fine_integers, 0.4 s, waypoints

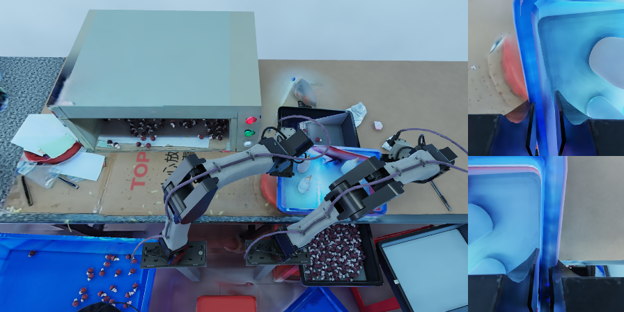R 205 -504 115, 49 10 -87, -14 -97 -19, 9. L 244 -195 116, 45 -26 -86, -22 -96 18, 17. Camera -159 -4 926, 50 -3 -87, -3 -100 2
20485,-50377,11511,-28876,2781,-7402,903,24371,-19526,11601,28122,-2482,7129,1748

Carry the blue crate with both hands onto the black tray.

20590,-50248,11179,-28818,2299,-7623,4380,24172,-19170,11134,28350,-2526,6959,4442
